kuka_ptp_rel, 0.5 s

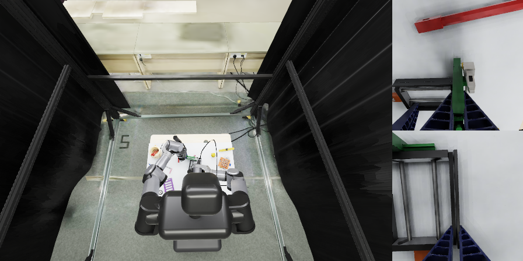R joints -48 -18 78 -81 -28 72 4, 286 -35 13, 25 -5 -97, -19 -98 0, 10. L joints -52 18 -35 -46 56 72 -11, 411 69 67, -5 -24 -97, 98 -19 0, 13. Camera 40 -1 1440, 42 -1 -91, -2 -100 1

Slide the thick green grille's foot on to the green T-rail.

R: GRIP(0.0)
L: PTP_REL {A1 -0.25, A2 -1.05, A3 -0.34, A4 0.22, A5 -0.50, A6 -0.31, A7 -0.93}
L: GRIP(0.0)
